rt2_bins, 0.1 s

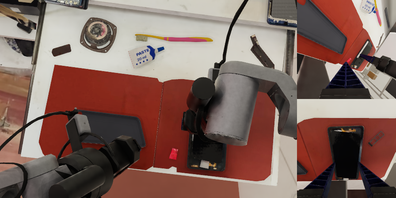R 268 -147 23, 0 0 -100, -11 -99 0, 66. L 227 11 70, 32 -44 -84, 49 -68 55, 0. Camera 186 -13 962, 16 0 -99, -1 -100 0

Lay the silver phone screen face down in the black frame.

0 128 128 128 128 128 129 59 128 128 128 128 128 128 255
